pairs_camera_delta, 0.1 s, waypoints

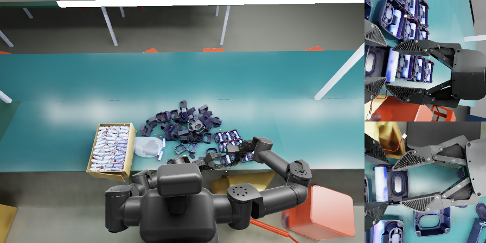R 315 255 1327, -33 52 79, -13 -85 51, 65. L 280 262 1326, 86 -6 51, 35 80 -49, 54. Camera 1317, -1 -52 -86

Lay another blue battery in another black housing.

R: position x=-1 y=+1 z=+1 rotation rx=-0.1 ry=-0.2 rz=-0.3 grip=+15 | L: position x=-1 y=+2 z=+2 rotation rx=-0.3 ry=-0.7 rz=+0.8 grip=-1
